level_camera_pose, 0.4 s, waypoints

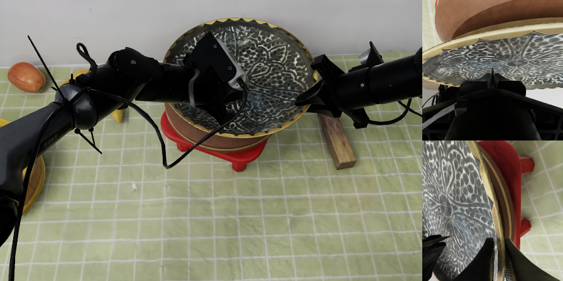R 157 531 398, -64 71 29, 63 70 -34, 7. L 43 518 414, 75 57 35, -43 1 90, 5. Camera 709, -1 86 52, 100 1 0
R539633349436571529563570466007 L511630354575557535457501590005

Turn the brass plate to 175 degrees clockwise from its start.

R535633343445571543555570454000 L511630353575557535457501590000
